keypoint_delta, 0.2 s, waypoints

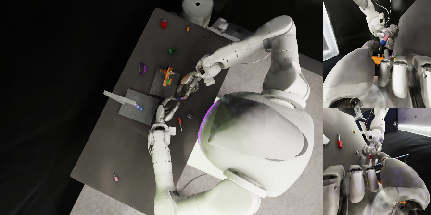R 120 950 146, -27 1 -96, 39 -91 -12, 11, tips -47 -78 195, -46 -94 195, -29 -70 100, -9 -76 95, 8 -85 85. L 81 941 122, 81 -4 59, -39 70 59, 29, tips -47 77 194, -44 114 194, -23 78 97, -4 79 90, 17 85 83. Camera 1089, 0 100 9, 100 0 0

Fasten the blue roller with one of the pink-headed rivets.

R500500500504490499496510502t500500500i500500500 L496500497499503504502497499t500500500i500500500m500500500
